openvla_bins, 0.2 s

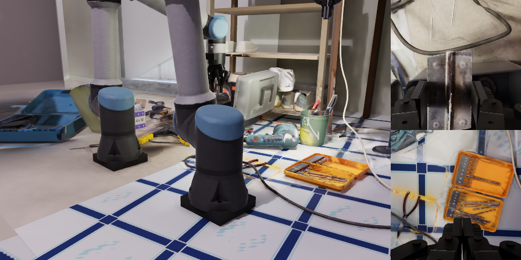R 397 -355 1008, 2 95 31, 86 14 -49, 1. L 89 -177 1453, -1 96 26, -76 -18 63, 35. Camera 414, 0 -97 -26

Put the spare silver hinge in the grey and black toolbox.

128 128 128 128 128 128 0 136 101 150 128 115 125 1
